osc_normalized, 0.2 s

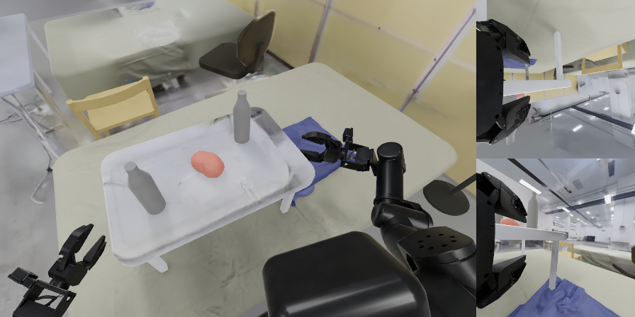R 551 -381 303, 75 66 -5, 2 -9 -100, 82. L 548 387 293, 73 -68 -5, -1 -8 100, 82. Camera 108 117 999, 55 -28 -79, -45 -89 0

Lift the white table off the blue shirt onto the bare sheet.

[0.013, 0.003, 0.015, 0.035, 0.012, 0.005, -1.00, 0.020, -0.007, 0.024, -0.023, 0.004, 0.003, -1.00]
